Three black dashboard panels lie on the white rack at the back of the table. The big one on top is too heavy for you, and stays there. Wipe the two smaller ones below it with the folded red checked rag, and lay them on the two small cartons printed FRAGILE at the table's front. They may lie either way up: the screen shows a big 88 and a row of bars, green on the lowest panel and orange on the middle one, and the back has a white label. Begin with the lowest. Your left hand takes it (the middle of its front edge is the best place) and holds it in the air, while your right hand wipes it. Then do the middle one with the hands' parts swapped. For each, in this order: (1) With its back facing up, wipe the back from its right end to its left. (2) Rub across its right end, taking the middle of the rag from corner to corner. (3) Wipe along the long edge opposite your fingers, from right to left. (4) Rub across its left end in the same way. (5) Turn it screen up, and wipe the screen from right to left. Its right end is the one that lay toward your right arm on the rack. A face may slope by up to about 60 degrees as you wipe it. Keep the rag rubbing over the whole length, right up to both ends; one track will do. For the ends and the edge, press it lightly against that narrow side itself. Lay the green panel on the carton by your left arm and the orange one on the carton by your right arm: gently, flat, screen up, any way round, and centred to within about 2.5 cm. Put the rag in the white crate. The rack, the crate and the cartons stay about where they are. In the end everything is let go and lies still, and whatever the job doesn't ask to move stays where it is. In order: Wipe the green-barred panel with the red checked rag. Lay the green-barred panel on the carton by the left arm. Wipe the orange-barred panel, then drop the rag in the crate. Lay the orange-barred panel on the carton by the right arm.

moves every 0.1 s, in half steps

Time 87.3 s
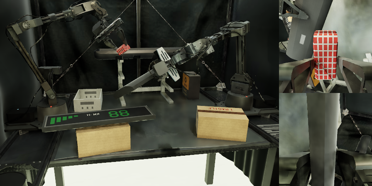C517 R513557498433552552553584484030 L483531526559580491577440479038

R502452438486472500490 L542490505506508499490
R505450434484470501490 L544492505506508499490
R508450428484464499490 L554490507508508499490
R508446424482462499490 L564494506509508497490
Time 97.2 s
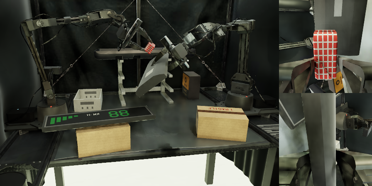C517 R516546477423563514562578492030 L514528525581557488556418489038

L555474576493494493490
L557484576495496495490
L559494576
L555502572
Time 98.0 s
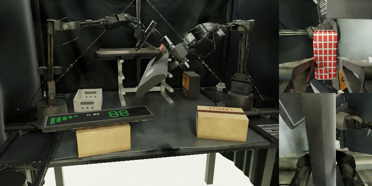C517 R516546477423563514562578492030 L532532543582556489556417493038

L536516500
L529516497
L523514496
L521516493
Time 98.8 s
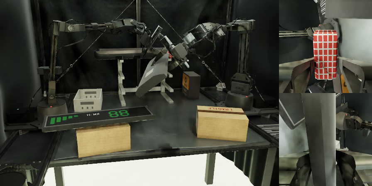C517 R516546477423563514562578492030 L539537541583555489554416492038

L505510497
L502508498
L503506496
L502504498
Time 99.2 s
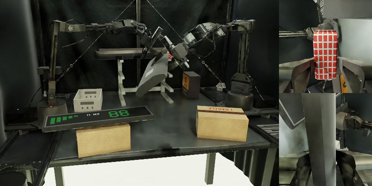C517 R516546477423563514562578492030 L539538541583555489554417492038

L500500500500500500490
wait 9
L480480497503506496490
L462458494503512494490
L467458480503510494490
L480472471503506494490
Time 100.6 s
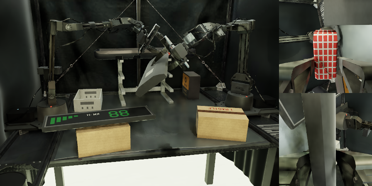C517 R516546477423563514562578492030 L536535539583554485553416487038

L492490464505504497490
L495492459504506499490
L485498479500500498490
R497500506 L477506492494498499490
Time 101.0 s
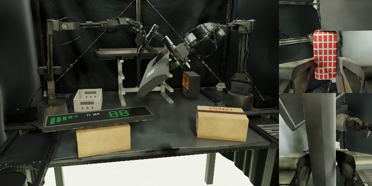C517 R517546475423563513562578493030 L534535536583554486552416486038

R496500510 L466516497492494499490
R496502510 L458526499490492500490
R496502510 L451532502490492498490
R497500508 L449536504490492498490
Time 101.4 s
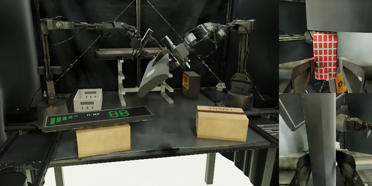C517 R517546475423563513562578492030 L527541537584553488552415492038

R497500508 L447542504490490500490
R497500508 L444544505490490500490
R497500508 L441548503490490500490
R497500506 L439550502488492500490
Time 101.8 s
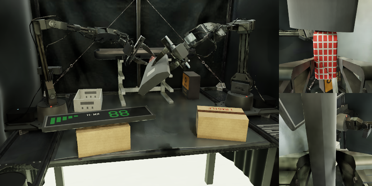C517 R517546476423563513562578492030 L518548538584553490553415498038

R499500504 L451540500490494500490
R499500504 L452540496490494500490
L445546491492494499490
L439552490492492501490
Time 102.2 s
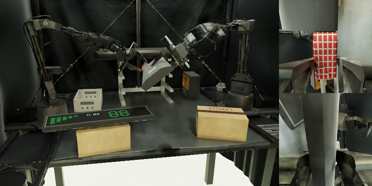C517 R517546476423563514562578492029 L508557538585552491553415504038

L457538493492494501490
L461536502484486501490
L460538510480478501490
L468528511484482501490
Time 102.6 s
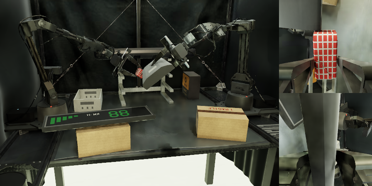C517 R516546477423563514562578492029 L501563538585552494552416514038

L475520506479480507490
R503502494 L478518498471476516490
R503500492 L476516498469472519490
R503502492 L478514500472474520490
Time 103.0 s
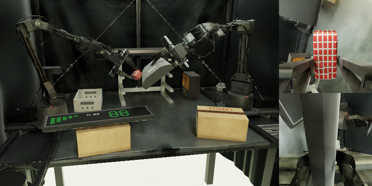C517 R516546478423563515562578492029 L497565538582557497555424534038

R503502494 L482512499473476518490
R503502496 L486508498473478514490
R503500496 L490504498472478512490
R503500496 L492502499472478510490
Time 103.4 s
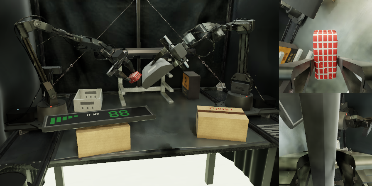C517 R516546477423563514562578492029 L493569536575566498554440559038

R503502496 L492504499474478510490
R503502496 L494502501474478508490
L496500501483486505490
L494498501481484507490
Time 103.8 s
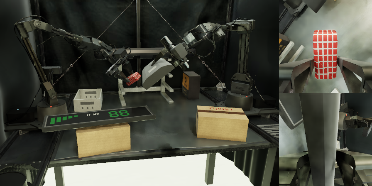C517 R516546477423563514562578492029 L491570535572569497549453574038

L492500501476480508490
L495496503483486505490
L501494506493494503490
L503492509
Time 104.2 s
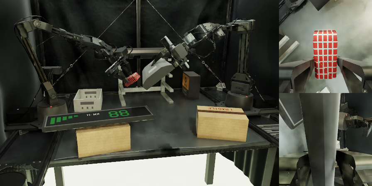C517 R516547477423563514562578492029 L490571534570572495545462581038

L503494509
L502496511
L505494509
L503498509
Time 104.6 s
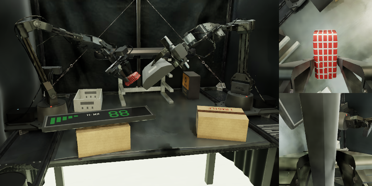C517 R516547477423563514562578492029 L490570535570572495545461581038

L501500506
hold
hold
hold
L506496489488488500490
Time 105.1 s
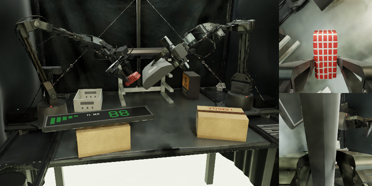C517 R516547477423563514562578492029 L490570535570572496543463582038

L512488476475476502490
L515486468471472503490
L516488462471474503490
L514488464471474503490
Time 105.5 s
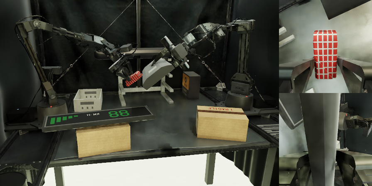C517 R516547477423563514562578492029 L492569531568573495526482595038

L516486466471474503490
L516486466473474502490
L514488462473474502490
L519488471482482501490
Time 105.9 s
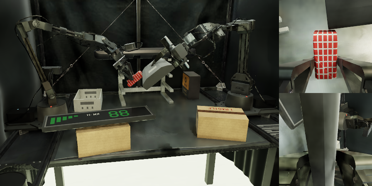C517 R516547477423563514562578492029 L495567526567574494507501600038

L523486481490490500490
L524478476500500498490
L523468459507508497490
L524464437515518496490
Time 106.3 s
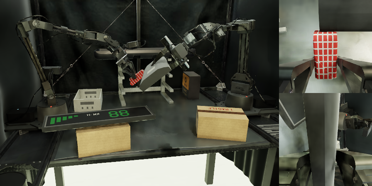C517 R516546477423563514562578492029 L498565522567574494505503600038

L524458425519524495490
L519464442515520494490
L514468437517522493490
L513468431521524493490
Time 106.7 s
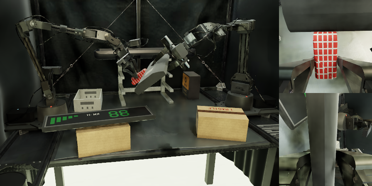C517 R517546477423563514562578492029 L500562512566575494516494599038

L512472439517522493490
L503478434515520492490
L495482428515520492490
R497502504 L488490411509516491490
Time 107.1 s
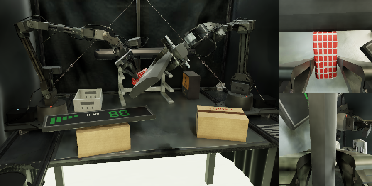C517 R517546476423562513562578492029 L501560502566575494525486596038

R497502504 L481500406503508494490
R497502504 L478504411499500496490
R497502504 L478504413494496497490
R497502504 L477504417488490496490
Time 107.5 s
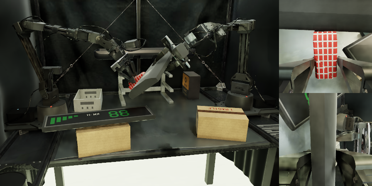C517 R517546476423563513562578492029 L498561490567574494521489597038

R495502505 L479502420486486496490
R495500505 L479508416484484497490
R495502505 L478516413484482497490
R495502507 L482514436490492496490
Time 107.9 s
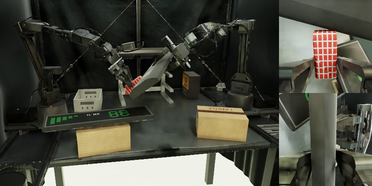C517 R517546475423563513562578492029 L495563478567574496504502600038

R495502507 L490504434496500497490
R495502507 L497496429496496499490
R495502505 L499488419496496499490
R497500506 L502482411
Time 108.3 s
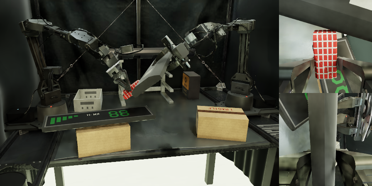C517 R517546476423563513562578492029 L493564465566575496496508600038

R497500506 L504478410499504494490
R497502506 L505478406499504494490
L505480434501504494490
R503502496 L504480436501504494490
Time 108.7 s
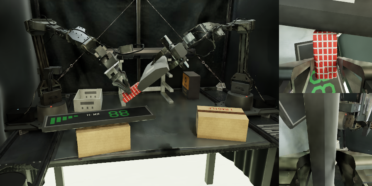C517 R516546478423562514562578492029 L494563452566575496495510599038

R504502490 L507476430501502494490
R504502490 L505476416501502494490
R504502490 L502478438501504494490
R503500492 L502476438499500496490
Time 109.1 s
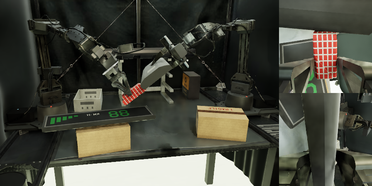C517 R516546478423563514562578492029 L494561441567574496494511599038

R503500492 L507474432495496495490
R503500494 L507476420495494495490
R501498496 L505472416490490496490
R501498496 L505468416488486496490
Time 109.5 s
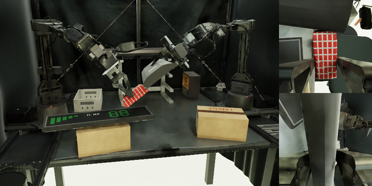C517 R516546477423563514562578492029 L496558428567575497485517597038

L507472434490490496490
L497480441483486495490
L489486444474480496490
L493482442470478495490
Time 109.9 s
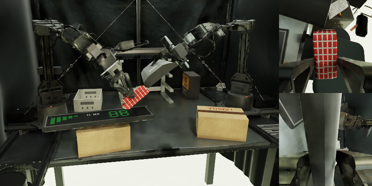C517 R516546477423563514562578492029 L496557417567574495472531591038

L503474442471478493490
L521464457471476493490
L533456469471476493490
L542450480469476493490
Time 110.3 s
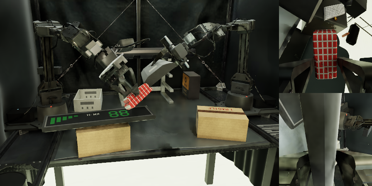C517 R516546477423563514562578492029 L500552409569572492459549577038

L549446488469474493490
L555442497471472491490
L557440499471472491490
L558438503471472491490
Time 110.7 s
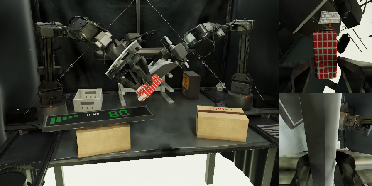C517 R516546477423563514562578492029 L509544408573568491448564557038

L562434508471472489490
L563432514471470489490
L562432518471470489490
L556440519473470490490
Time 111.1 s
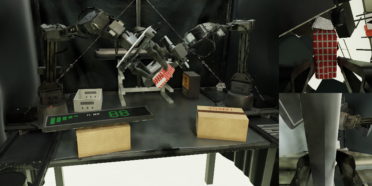C517 R516546477423563514562578492029 L519536409576564492442574535038

L552446518473470490490
L534460514479474491490
L524468512483478491490
L516472511485482490490
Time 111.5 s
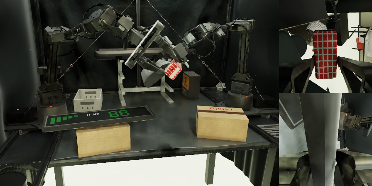C517 R516546477423563514562578492029 L526531411580560497440579510038

L511476510489486490490
L509478509487480490490
L509482508482474489490
L503482507489482492490
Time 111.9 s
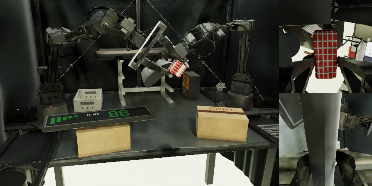C517 R516546477423563514562578492029 L529531413582558502442581492038

L498480502497494493490
L494478499501502494490
L492478499503502494490
L492480499503502494490
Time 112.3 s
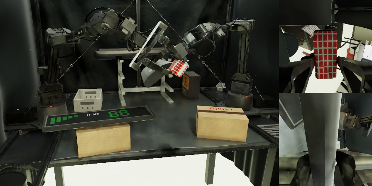C517 R516546477423563514562578492029 L530531413582557503443582490038

L492478499503502494490
L494482499
L494484501
L496484501
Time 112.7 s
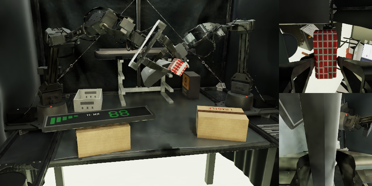C517 R516546477423563514562578492029 L529530412583556503444583491038

L495488503
L498494502
hold
hold
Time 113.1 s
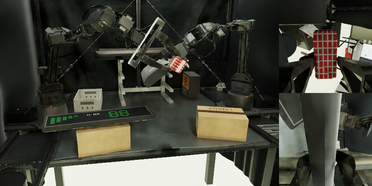C517 R516546477423563514562578492029 L529528413583555503445583491038

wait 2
L504500525494498501490
L506496550488494502490
L507496556488492502490
L509502554492490501490
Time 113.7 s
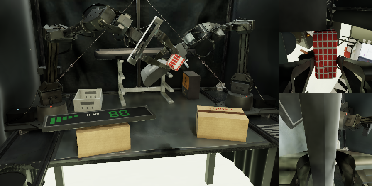C517 R516546478423563514562578492029 L528527416583556500445583488038

R503500496 L499516534500494502490
R506498491 L493522521504498501490
R506498487 L481534515506502501490
R507500485 L472544512508504501490
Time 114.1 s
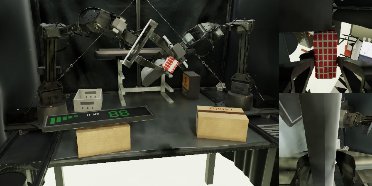C517 R515546479424563516562578491029 L524529417584555499445583490038

R507500485 L464550510510504502490
R506500489 L462552510510504502490
R504500488 L458558511510504502490
R504500490 L458558511510504500490
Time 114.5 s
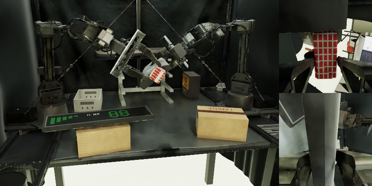C517 R516546478423563515562578492029 L514537415584554495445584497038

R503500494 L453562513510504500490
R503500496 L449564514510504502490
L465552515508500501490
L465554519508500501490
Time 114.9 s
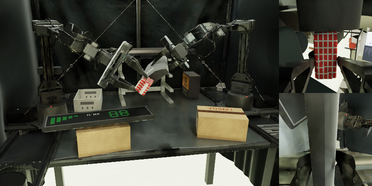C517 R516546477423563514562578492029 L504545415584554493446584504038

L458560522508500501490
R499500504 L449566524510502502490
R499500504 L468550521508500501490
R499500504 L472548512514508500490
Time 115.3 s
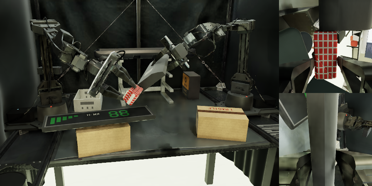C517 R516546477423563514562578492029 L496553416584554492447584509038

R499500504 L467552503520516499490
R499500504 L450548498520518499490
R497500506 L440540496518518499490
R513488508 L458526497512510500490
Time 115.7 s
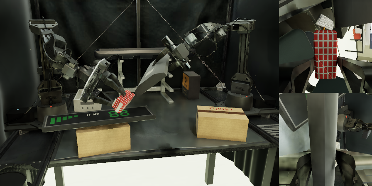C517 R517546475423563513562578493029 L488558416584553488450584523038

R529472509 L480520499508504501490
R544462505488512502490 L491508505505498507490
R551452500475520506490 L487500506504496511490
R534466505444546511490 L481498507504494513490
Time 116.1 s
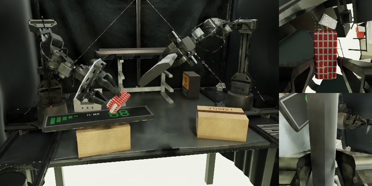C517 R524541474423563513559577477029 L484558417582556489448581526038

R515482510419566513490 L479494505502494514490
R499492516407578513490 L477496504500494514490
R497494520404580515490 L477494504500494514490
R495494519404580515490 L477496506500494514490
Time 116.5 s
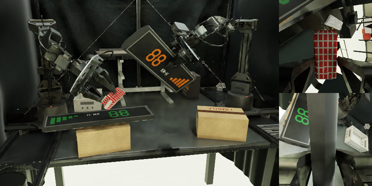C517 R525540472423563512527548416029 L480556419578562491441577525038

R494492523404580515490 L477496504500496514490
R494496523406580515490 L477496504500496512490
R494498523407580513490 L477496504500496512490
R495500521407580513490 L477496504502494514490
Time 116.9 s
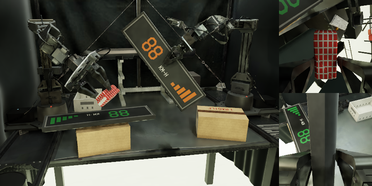C517 R525539472423563511481495402029 L476555420574567492436573524038

R494500523407580513490 L477496504502494514490
R494500523406578515490 L477496504502494514490
R495502521409578514490 L477498504502496514490
R495500521409578514490 L477498504502496514490
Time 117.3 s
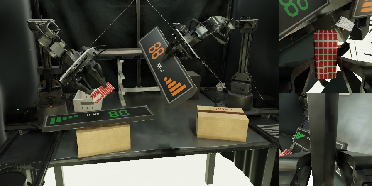C517 R525538473423564510440435454029 L471552423568573495429567522038

R494500523409578514490 L475496504500496514490
R484510524434560510490 L475496504500494514490
R474520524460540508490 L475496502502494514490
R465530527485520504490 L505504519506500511490
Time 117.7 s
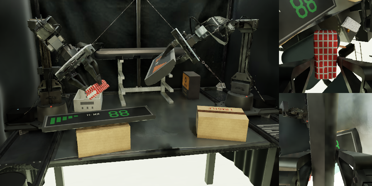C517 R523538474423563509438422508029 L467551425563578496425562521038

R459538528500510500490 L534510538511506508490
R459542528507504497490 L555514551512504504490
R466538525509504497490 L569510539505496505490
R472534524509504497490 L574502520501492506490
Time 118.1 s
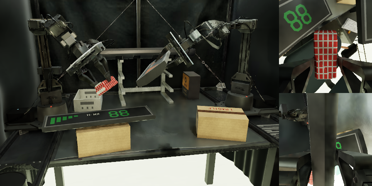C517 R519541475422562509439422511029 L474550431562579497425560527038

R476530521509502497490 L578494507497490506490
R480526521509502497490 L557500499497492504490
R484522522509502497490 L549500498499494504490
R489520520509502497490 L545500499
